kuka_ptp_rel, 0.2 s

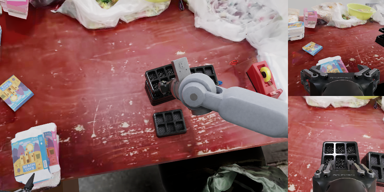R joints -12 44 -47 104 106 -31 55, 557 -151 115, 56 10 -82, 17 -99 0, 35. L joints 128 -71 -75 -137 -29 30 31, 309 333 205, 80 -24 -55, -29 -96 -1, 102. Camera 87 10 1030, 42 -7 -90, -17 -98 0

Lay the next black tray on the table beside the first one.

R: PTP_REL {A1 0.03, A2 -0.29, A3 0.01, A4 0.28, A5 0.07, A6 0.01, A7 0.01}
R: GRIP(23.2)
